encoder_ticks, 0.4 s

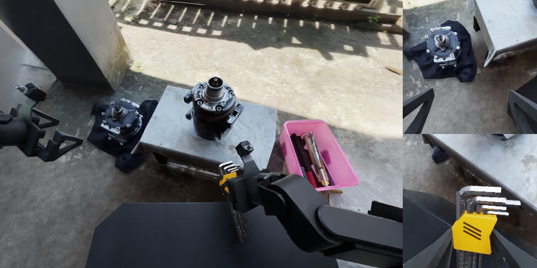R joints -14 34 73 -131 -38 -55 56, 333 -53 318, 31 44 -85, 40 -86 -30, 45. L joints 27 -85 -60 110 69 -7 -26, 452 369 391, 47 -33 -82, -58 -82 0, 99. Torso joints 320. Base. Camera 220 24 783, 50 0 -87, 0 -100 0
1893,2438,2878,555,1611,1424,2689,45,2361,1085,1368,3295,2837,1973,1749,99,320,0,0,2048

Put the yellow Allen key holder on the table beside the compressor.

1892,2439,2878,555,1611,1423,2689,1,2361,1085,1368,3295,2837,1973,1748,100,320,-13,15,2058
